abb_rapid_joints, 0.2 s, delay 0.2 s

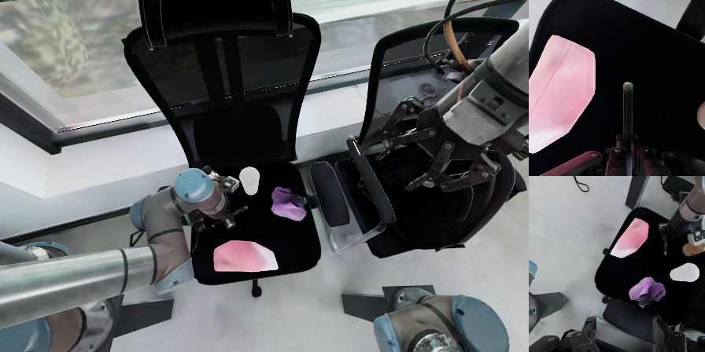R joints 102 -112 87 -66 -79 69, 258 -259 643, -2 17 -98, 83 56 8, 61. L joints 22 -77 123 -144 -89 -7, 316 86 222, 7 -12 -99, 87 50 0, 9. Camera 88 -30 950, 47 -2 -88, -3 -100 0
T_ROB_R: MoveAbsJ [102.3,-111.7,86.8,-66.2,-79.5,68.9], vmax, fine, tool0;
T_ROB_R: g_MoveTo 61.1;
T_ROB_L: MoveAbsJ [22.1,-76.7,123.3,-144.1,-88.8,-7.0], vmax, fine, tool0;
T_ROB_L: g_MoveTo 8.5;

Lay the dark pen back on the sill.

T_ROB_R: g_MoveTo 61.0;
T_ROB_L: MoveAbsJ [28.9,-89.9,123.1,-130.3,-87.4,-17.8], vmax, fine, tool0;
T_ROB_L: g_MoveTo 0.3;
